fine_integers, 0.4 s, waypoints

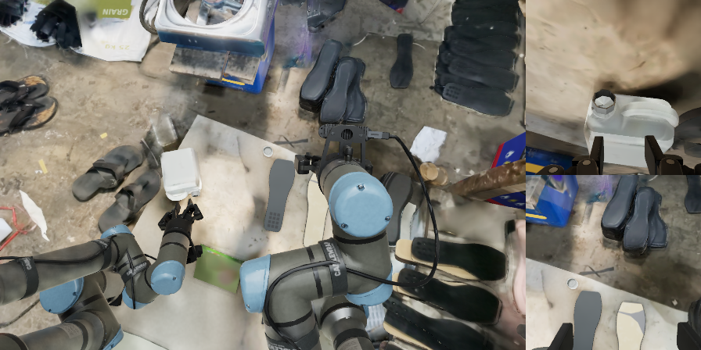R 373 -358 431, 49 2 -87, 2 -100 -1, 88. L 276 47 102, 67 19 -72, -36 93 -10, 38. Camera 162 -265 1111, 23 7 -97, 11 -99 -4
37322,-35829,43082,-30269,-274,-7896,8753,27564,4739,10231,-4828,23194,634,3817

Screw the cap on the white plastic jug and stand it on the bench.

37322,-35828,43083,-30269,-274,-7897,8754,27110,3106,8709,-3310,23390,1367,3818
